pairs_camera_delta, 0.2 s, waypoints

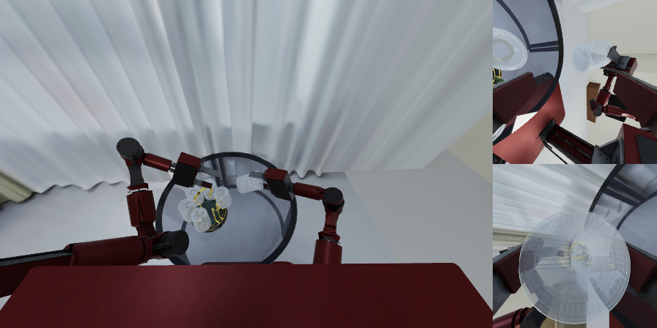R 41 66 696, -82 -13 55, 39 59 71, 78. L -136 65 675, 89 34 32, 46 -54 -70, 90. Base. Head 0 48. Camera 858, -1 -67 -74

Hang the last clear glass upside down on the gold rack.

R: position x=-12 y=-2 z=-44 rotation rx=-2.2 ry=-13.9 rz=+15.0 grip=-18 | L: position x=+52 y=+7 z=-28 rotation rx=-4.1 ry=+16.8 rz=-18.9 | base forward=+0 left=+0 turn_left=+0.0 | head pan=+0.0 tilt=-0.2
